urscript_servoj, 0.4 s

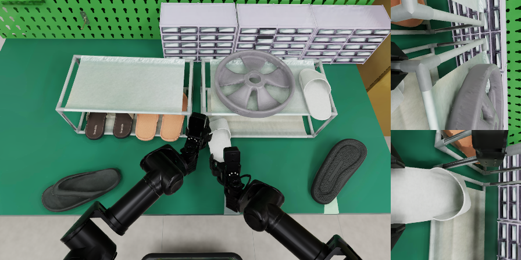R joints -16 -33 50 -102 -58 21 -46, 517 -106 57, 83 8 -55, 10 -100 0, 72. L joints -31 11 -49 -81 42 24 33, 627 -32 140, 89 -24 -38, -26 -97 0, 12. Camera 153 1 969, 46 0 -89, 2 -100 1
servoj([-0.2853, -0.5808, 0.8686, -1.7782, -1.0067, 0.3669, -0.8013]) # right
rq_move(78) # right
servoj([-0.5493, 0.1854, -0.8608, -1.4068, 0.7354, 0.4255, 0.5711]) # left
rq_move(226) # left

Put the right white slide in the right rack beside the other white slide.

servoj([-0.4916, -0.3950, 0.8414, -1.3813, -0.9584, 0.3991, -0.6158]) # right
rq_move(179) # right
rq_move(255) # left
